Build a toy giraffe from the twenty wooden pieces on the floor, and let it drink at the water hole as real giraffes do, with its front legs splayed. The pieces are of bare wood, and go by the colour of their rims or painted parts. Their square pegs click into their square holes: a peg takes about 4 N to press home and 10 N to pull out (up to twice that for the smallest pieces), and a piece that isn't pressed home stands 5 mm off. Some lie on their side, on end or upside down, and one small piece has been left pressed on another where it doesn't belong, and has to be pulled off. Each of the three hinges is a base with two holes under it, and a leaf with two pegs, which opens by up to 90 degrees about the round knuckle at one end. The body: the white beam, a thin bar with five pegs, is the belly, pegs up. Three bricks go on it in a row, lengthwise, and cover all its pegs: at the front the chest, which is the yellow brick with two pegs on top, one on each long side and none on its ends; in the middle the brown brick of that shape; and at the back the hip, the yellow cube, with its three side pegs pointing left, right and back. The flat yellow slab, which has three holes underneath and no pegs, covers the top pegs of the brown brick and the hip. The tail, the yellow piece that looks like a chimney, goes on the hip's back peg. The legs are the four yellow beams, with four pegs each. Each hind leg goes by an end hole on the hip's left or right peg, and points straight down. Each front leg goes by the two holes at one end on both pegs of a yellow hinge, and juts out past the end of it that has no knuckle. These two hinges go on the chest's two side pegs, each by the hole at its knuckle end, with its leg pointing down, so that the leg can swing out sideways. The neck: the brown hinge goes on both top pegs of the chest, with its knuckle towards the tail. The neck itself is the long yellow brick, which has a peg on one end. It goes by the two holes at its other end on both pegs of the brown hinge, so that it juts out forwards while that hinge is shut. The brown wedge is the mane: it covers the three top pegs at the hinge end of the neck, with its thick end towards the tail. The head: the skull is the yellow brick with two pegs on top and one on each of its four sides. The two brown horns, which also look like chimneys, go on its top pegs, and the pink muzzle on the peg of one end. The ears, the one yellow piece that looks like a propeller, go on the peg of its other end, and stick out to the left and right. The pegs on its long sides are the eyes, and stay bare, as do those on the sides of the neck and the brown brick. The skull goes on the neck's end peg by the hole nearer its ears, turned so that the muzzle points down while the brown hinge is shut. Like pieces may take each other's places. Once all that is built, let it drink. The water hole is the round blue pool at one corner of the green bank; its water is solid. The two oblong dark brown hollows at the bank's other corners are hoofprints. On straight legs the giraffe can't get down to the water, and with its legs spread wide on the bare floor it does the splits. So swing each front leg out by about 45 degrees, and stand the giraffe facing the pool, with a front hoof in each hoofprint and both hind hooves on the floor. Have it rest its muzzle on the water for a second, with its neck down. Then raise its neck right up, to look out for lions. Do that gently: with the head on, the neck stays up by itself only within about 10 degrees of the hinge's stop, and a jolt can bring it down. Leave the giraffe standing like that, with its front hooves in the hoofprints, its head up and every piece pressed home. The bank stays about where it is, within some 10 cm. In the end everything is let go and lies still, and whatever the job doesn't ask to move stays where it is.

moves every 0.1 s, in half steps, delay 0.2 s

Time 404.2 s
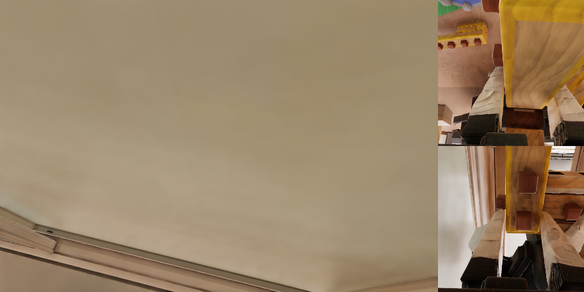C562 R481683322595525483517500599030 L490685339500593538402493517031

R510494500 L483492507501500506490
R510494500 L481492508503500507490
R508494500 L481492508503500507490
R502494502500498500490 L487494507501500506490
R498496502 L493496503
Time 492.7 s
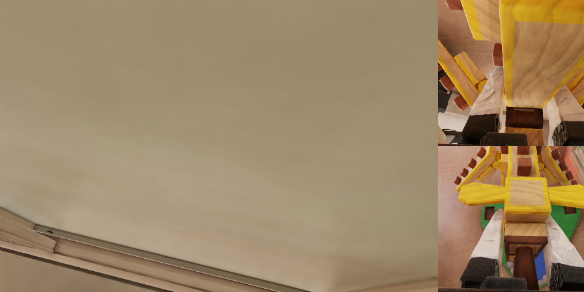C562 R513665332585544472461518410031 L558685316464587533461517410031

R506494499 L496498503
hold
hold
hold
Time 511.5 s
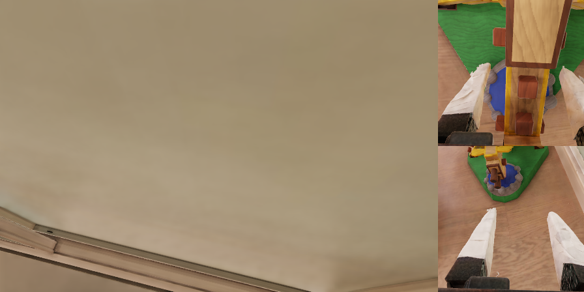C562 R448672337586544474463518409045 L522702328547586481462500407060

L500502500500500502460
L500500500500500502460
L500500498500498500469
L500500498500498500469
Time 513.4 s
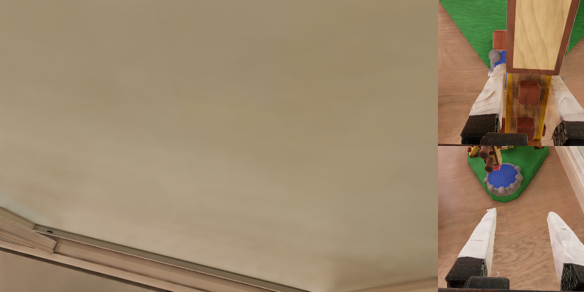C562 R448672337586544474463518409045 L523694327516599494462500408031

L514464489513498534490
L514466489513498534490
L516468489512498532490
L518468488512498532490
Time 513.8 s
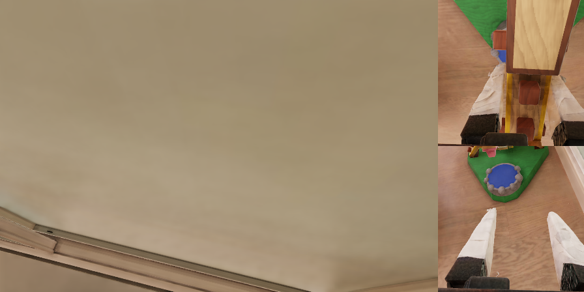C562 R448672337586544474463518409045 L525689326493600503462500408031

L520470488512498532490
L522472490512498532490
L524474489512498532490
L526476487512498532490
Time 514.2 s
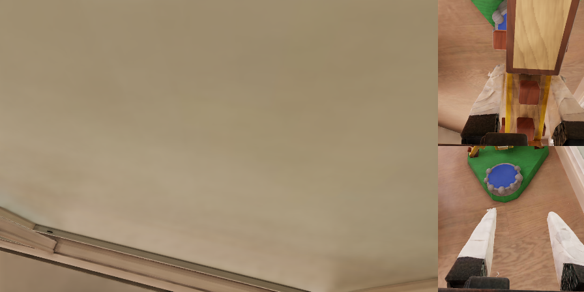C562 R448672337586544474463518409045 L529684325470595513462500407031

L526478487512498530490
L526480487512498530490
L526484487512498530490
L529488491514498530490
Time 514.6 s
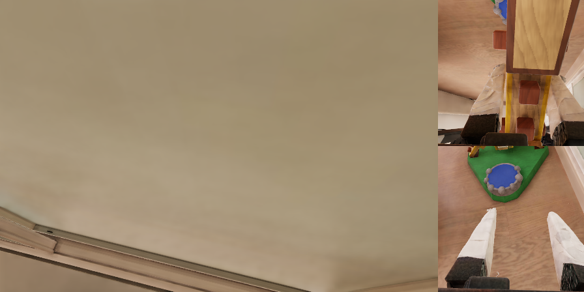C562 R448672337586544474463518409045 L533679323449584521462500408031

L519494494509500517490
L517498493508498513490
L517496495509500517490
L517496495510498519490
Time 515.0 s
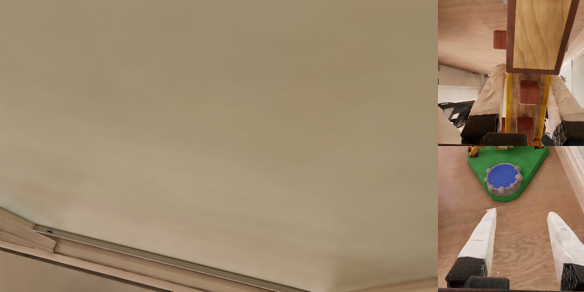C562 R448672337586544474463518409045 L537677322436572526462499408031

L511498496508498511490
L509498496508498509490
L510496498508500511490
L510496498508500513490
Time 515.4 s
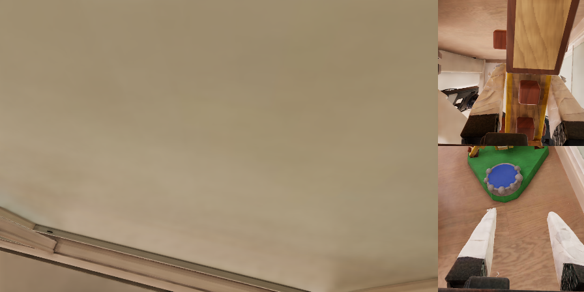C562 R448672337586544474463518409045 L540676321429564529462499408031

L509498496508498511490
L507498497506498511490
L504498499505498507490
hold
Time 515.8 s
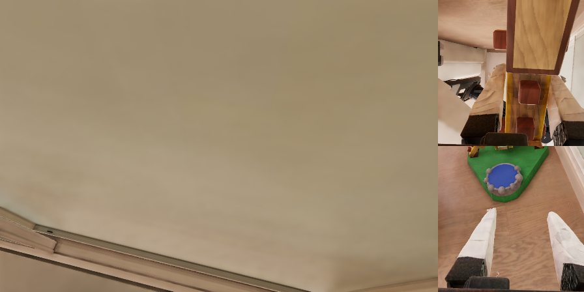C562 R448672337586544474463518409045 L542676320424557531461499408031

hold
hold
hold
L500500500500500500530
L500500500500500500530
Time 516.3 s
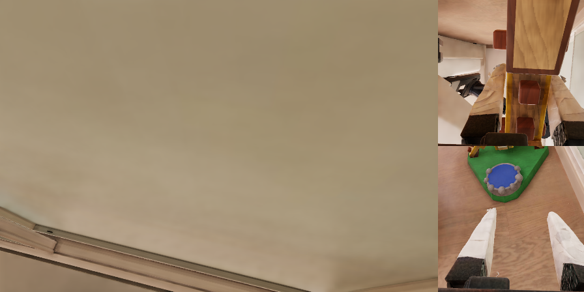C562 R448672337586544474463518409045 L542676320423555532462500408031

L511494496497500494525
L522486490492500489506
L535478483489500486500
L541474480489500484500
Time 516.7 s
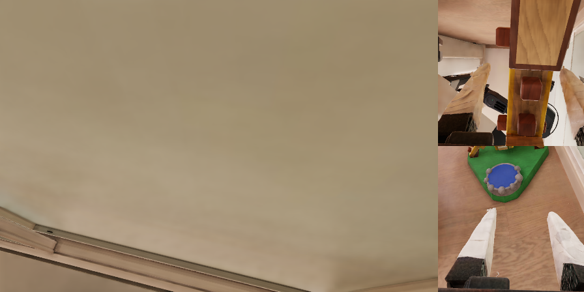C562 R448672337586544474463518409045 L543675319423556531462500407060

L543474478489498484500
L543474478487498484500
L537478479487500486500
L531480482490500488500
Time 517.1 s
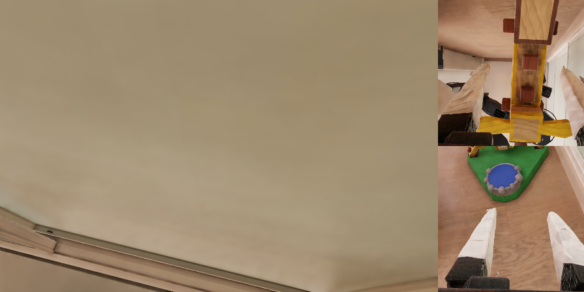C562 R448672337586544474463518409046 L551670317429565527463499407060

L518488486493500493500
L507496493
L501500496
hold
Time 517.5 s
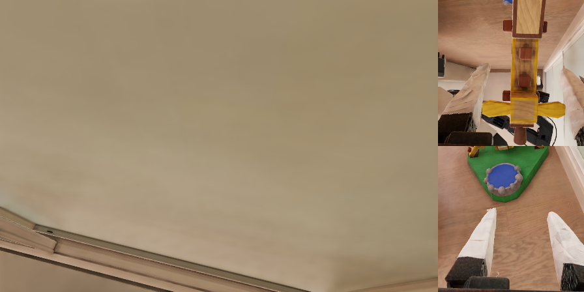C562 R448672337586544474463518409046 L556667314433571523464497407060

hold
hold
hold
hold
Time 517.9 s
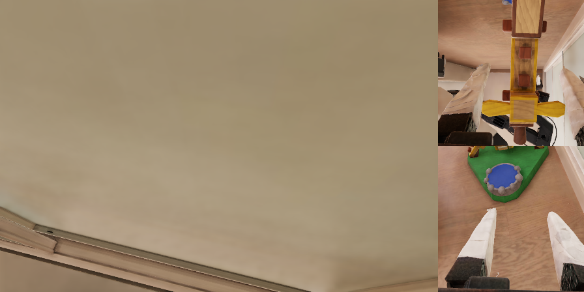C562 R448672337586544474463518409046 L556667314433571523464497407060

hold
hold
hold
hold
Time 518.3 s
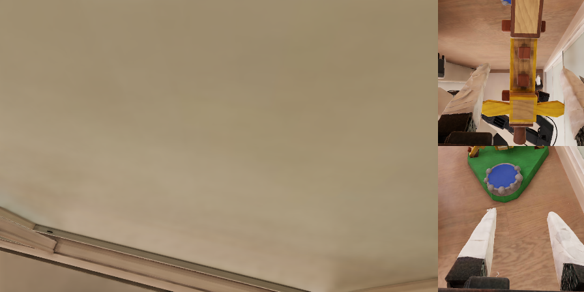C562 R448672337586544474463518409046 L556667314433571523464496407060

hold
hold
hold
hold
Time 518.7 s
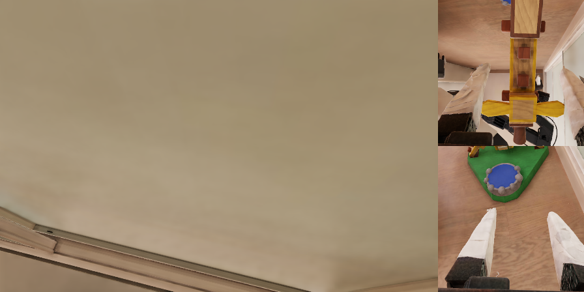C562 R448672337586544474463518409046 L556667314433571523464496407060

done
